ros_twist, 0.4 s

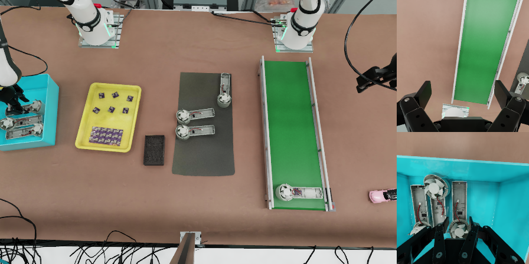R 442 -763 56, 2 2 -100, -98 -22 -3, 58. L 551 508 466, -4 5 -100, 12 -99 -6, 89. Camera 885 23 1039, -32 0 -95, -2 100 1

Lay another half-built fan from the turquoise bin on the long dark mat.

right_twist: {linear: {x: -0.002, y: 0.000, z: -0.031}, angular: {x: 0.00, y: 0.00, z: 0.00}}
right_gripper: {position: 0.058}
left_twist: {linear: {x: 0.000, y: 0.000, z: 0.000}, angular: {x: 0.00, y: 0.00, z: 0.00}}
left_gripper: {position: 0.089}
